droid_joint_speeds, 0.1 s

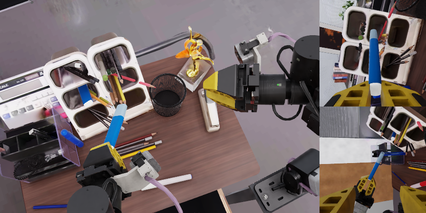R joints 6 45 36 -13 -49 66, 238 -77 255, 51 82 -25, -4 -27 -96, 49. L joints -16 26 31 -30 5 69, 227 152 213, 85 -32 -43, -51 -22 -83, 9. Camera 72 113 793, 31 -15 -94, -43 -90 0

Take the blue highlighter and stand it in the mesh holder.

[0.16, 0.84, 0.09, 0.82, -0.70, 0.99, 0.47, 0.88, 0.26, -0.07, 0.22, 1.74, 0.63, 1.00]
